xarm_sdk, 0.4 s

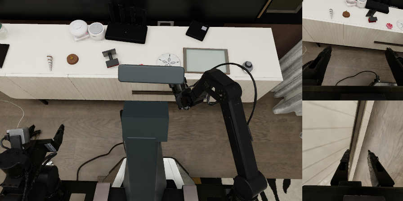R 401 -177 83, 47 -23 -85, -88 -18 -44, 35. L 153 331 376, 91 -1 -41, 6 -99 14, 101. Camera -5 -12 1069, 36 0 -93, 3 -100 1
right.set_servo_cartesian([400.8, -176.6, 83.4, -152.8, -16.9, -86.8])
right.set_gripper_position(295)
left.set_servo_cartesian([153.4, 331.1, 376.0, 160.4, -64.5, 21.2])
left.set_gripper_position(850)

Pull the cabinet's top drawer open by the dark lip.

right.set_servo_cartesian([403.4, -169.2, 70.2, -153.5, -15.3, -88.9])
right.set_gripper_position(290)
left.set_servo_cartesian([153.3, 330.8, 375.7, 160.4, -64.4, 21.1])
